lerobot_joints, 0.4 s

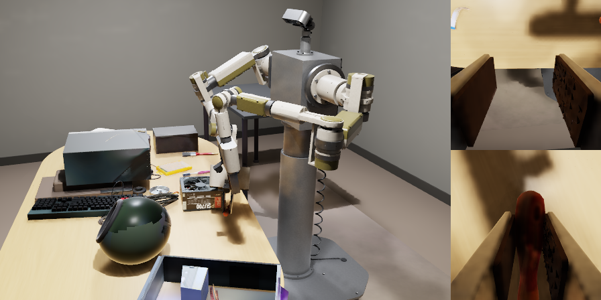R joints -24 101 -68 57 65 23, 387 165 60, 20 34 -92, 86 -50 1, 17. L joints -2 47 -104 -99 98 -51, 417 317 224, -16 4 -99, -17 -98 -1, 40. Camera 944 1677 888, -32 -88 -34, -94 34 0
{"right_j1.pos": -24.4, "right_j2.pos": 101.4, "right_j3.pos": -68.5, "right_j4.pos": 56.6, "right_j5.pos": 64.6, "right_j6.pos": 23.4, "right_grip.pos": 21, "left_j1.pos": -2.4, "left_j2.pos": 46.5, "left_j3.pos": -104.1, "left_j4.pos": -99.3, "left_j5.pos": 97.7, "left_j6.pos": -51.3, "left_grip.pos": 47}

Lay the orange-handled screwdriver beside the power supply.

{"right_j1.pos": -28.7, "right_j2.pos": 103.4, "right_j3.pos": -63.5, "right_j4.pos": 54.0, "right_j5.pos": 63.7, "right_j6.pos": 20.8, "right_grip.pos": 0, "left_j1.pos": -2.4, "left_j2.pos": 46.6, "left_j3.pos": -104.3, "left_j4.pos": -99.3, "left_j5.pos": 97.7, "left_j6.pos": -51.9, "left_grip.pos": 47}
